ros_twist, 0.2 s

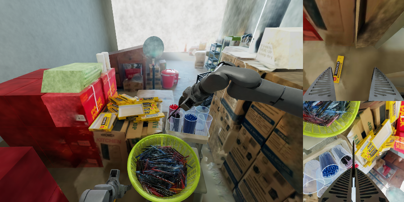R 652 -144 278, 63 19 -75, 44 71 55, 7. L 428 231 -183, 50 0 -86, 0 -100 0, 119. Base. Camera 38 26 670, 86 1 -51, 0 -100 -1

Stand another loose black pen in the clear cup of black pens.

right_twist: {linear: {x: 0.157, y: -0.039, z: 0.058}, angular: {x: -1.05, y: -0.12, z: 0.37}}
right_gripper: {position: 0.003}
left_twist: {linear: {x: 0.000, y: 0.000, z: 0.000}, angular: {x: 0.00, y: 0.00, z: 0.00}}
left_gripper: {position: 0.119}
cmd_vel: {linear: {x: 0.000, y: 0.000}, angular: {z: 0.00}}
